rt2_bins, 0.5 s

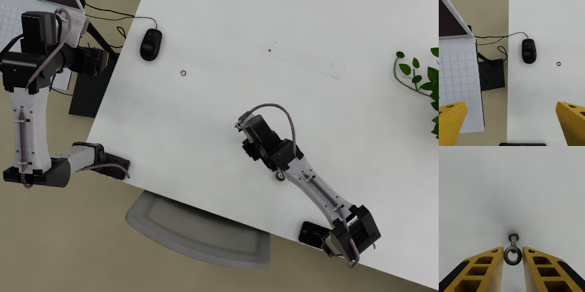R 223 -54 96, 19 30 -93, 84 -54 0, 18. L 273 443 315, 49 0 -87, 1 -100 0, 94. Camera 72 8 1246, 8 3 -100, 32 -95 0

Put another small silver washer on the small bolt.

0 128 127 124 127 129 127 255 128 128 128 128 128 128 0
